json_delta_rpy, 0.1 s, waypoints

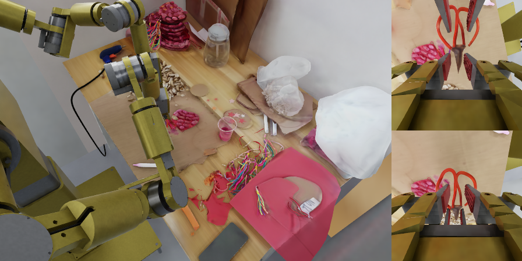R 418 -40 84, 9 25 -96, -94 35 0, 29. L 446 22 90, -8 -20 -98, -93 37 0, 26. Camera 182 -609 857, 34 48 -81, 81 -58 0

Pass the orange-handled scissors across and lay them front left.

{"right": {"position": {"x": -0.4, "y": -2.0, "z": 5.7}, "rotation": {"roll": 0.0, "pitch": 0.0, "yaw": -0.1}, "grip": 0.37}, "left": {"position": {"x": 0.2, "y": 0.3, "z": -0.2}, "rotation": {"roll": 0.4, "pitch": 0.4, "yaw": -0.1}, "grip": 0.23}}
